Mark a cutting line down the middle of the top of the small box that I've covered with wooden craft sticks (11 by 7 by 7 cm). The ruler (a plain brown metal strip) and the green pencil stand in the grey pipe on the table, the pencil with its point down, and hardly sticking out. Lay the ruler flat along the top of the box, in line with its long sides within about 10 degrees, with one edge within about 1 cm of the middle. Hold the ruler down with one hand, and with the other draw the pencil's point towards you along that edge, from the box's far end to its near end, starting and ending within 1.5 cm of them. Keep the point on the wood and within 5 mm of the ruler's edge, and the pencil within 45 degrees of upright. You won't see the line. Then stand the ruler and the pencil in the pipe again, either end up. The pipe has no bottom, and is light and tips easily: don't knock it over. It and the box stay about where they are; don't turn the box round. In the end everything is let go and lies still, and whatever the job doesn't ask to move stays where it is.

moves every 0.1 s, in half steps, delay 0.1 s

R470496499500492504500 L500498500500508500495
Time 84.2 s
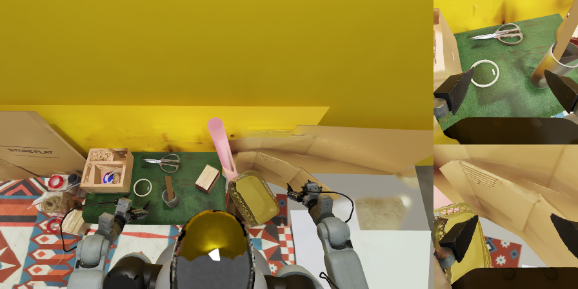C566 R591780334487561578599501515092e610731184 L422779316528561574594499465093e404720171

R440494498503484510500 L500496500500516500495
R421492498503482512500e535460513 L494498501498520502500
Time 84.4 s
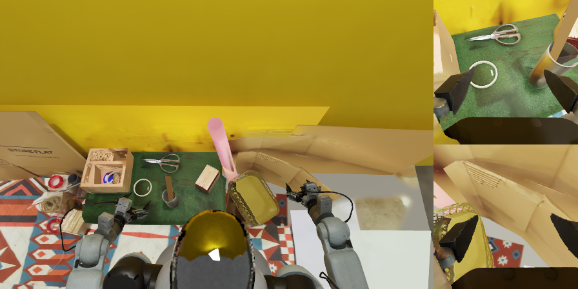C566 R585779334481559578598504521092e612729185 L423778316532561572592499460090e401720172

R449498495501488506500e542452514 L494500501498512502500e459474516
R449500493500486504492 L494498503500512502494e459472516
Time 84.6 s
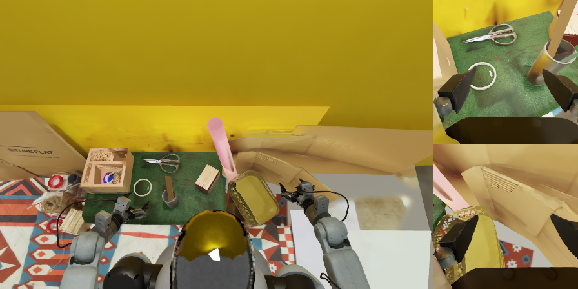C566 R579778334476558578597506525092e615726186 L422778317536562570589499455088e397717174

R435498494501484510492 L498500498500516502494
R421494496503482512494e528476523 L494498501498518502495
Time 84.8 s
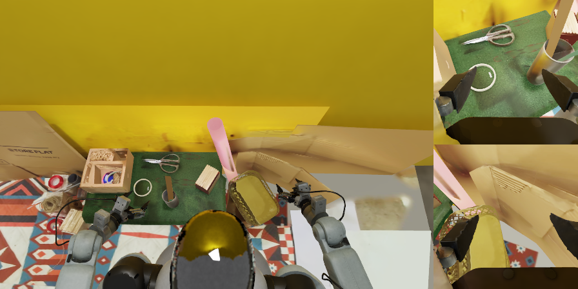C566 R573778333470557576595510530087e617724187 L423778317540562568587500450084e394715176

R450494499503488506500e530470523 L494500501498512502500
R451500493501486506500 L494498503500512502495
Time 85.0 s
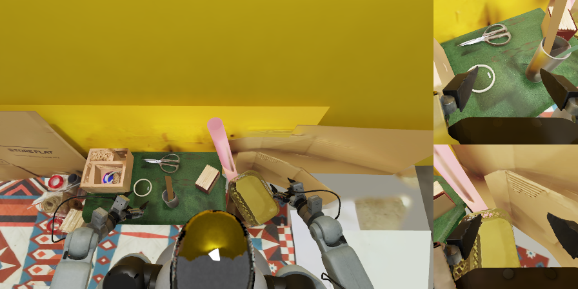C566 R567777333465555576593511535085e620722189 L422777317542562566584500446083e391714178

R437498494501484510500 L498498498500518500495
R425494497503482512500 L494498501500520502500
